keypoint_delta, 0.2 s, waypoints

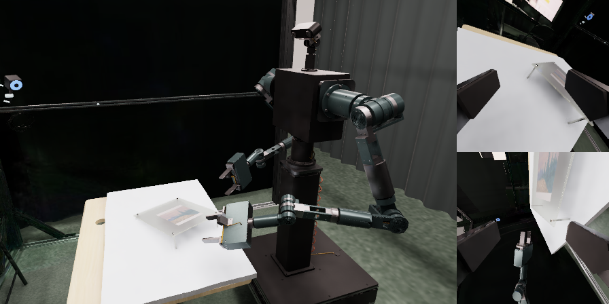R -12 592 1195, -59 27 -76, 28 95 11, 80. L -69 607 884, -91 32 27, 9 -47 88, 80. Base. Camera 738, 0 34 94, 100 0 0

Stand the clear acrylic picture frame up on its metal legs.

R500500500500500500500500499 L500500500500500500500500500 B510500500
